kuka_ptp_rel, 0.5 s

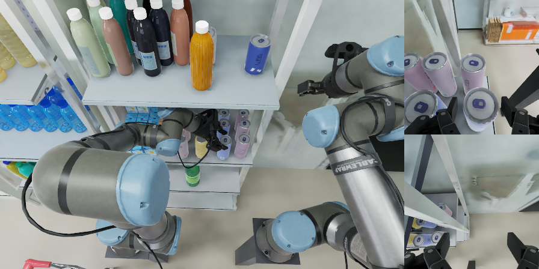R joints -74 -54 -111 -78 84 16, 373 -341 426, 49 1 -87, -2 -100 -2, 88. L joints -95 -91 -136 -37 44 81, 363 -83 137, -1 -74 -68, -100 0 1, 70. Camera -139 4 983, 53 1 -85, 3 -100 1

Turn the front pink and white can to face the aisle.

L: PTP_REL {A1 -2.82, A2 -3.54, A3 -1.02, A4 16.59, A5 -6.30, A6 -13.61}
L: GRIP(70.4)
